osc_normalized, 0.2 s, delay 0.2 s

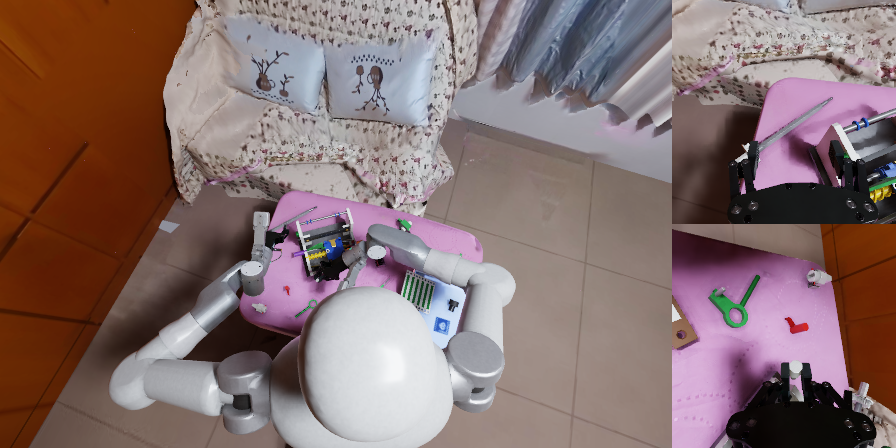R 313 92 114, -24 76 -60, 40 64 65, 11. L 469 230 219, 81 -11 -57, -15 -99 -1, 69. Camera 46 33 1262, 37 -1 -93, -7 -100 -2

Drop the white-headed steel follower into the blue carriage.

[0.078, -0.025, 0.017, -0.004, 0.166, -0.144, 1.00, 0.000, 0.000, 0.000, 0.000, 0.000, 0.000, -1.00]
